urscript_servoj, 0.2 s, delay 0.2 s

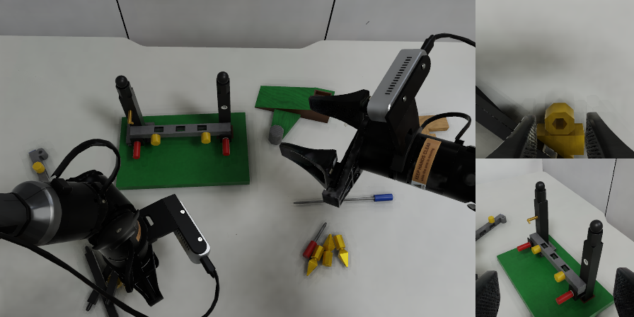R joints 7 84 -31 -72 -53 39, 300 -95 236, 48 83 -28, 87 -50 1, 69. L joints -43 100 -38 3 31 11, 184 136 39, 1 2 -100, -84 -54 -2, 29. Camera 11 -14 700, 47 0 -89, 1 -100 0
servoj([0.1151, 1.4608, -0.5437, -1.2649, -0.9268, 0.6735]) # right
rq_move(79) # right
servoj([-0.7502, 1.7509, -0.6715, 0.0475, 0.5482, 0.1889]) # left
rq_move(182) # left

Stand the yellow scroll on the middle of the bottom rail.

servoj([0.1151, 1.4626, -0.5437, -1.2649, -0.9268, 0.6735]) # right
rq_move(77) # right
servoj([-0.7470, 1.8101, -0.6572, 0.0615, 0.4694, 0.1811]) # left
rq_move(185) # left
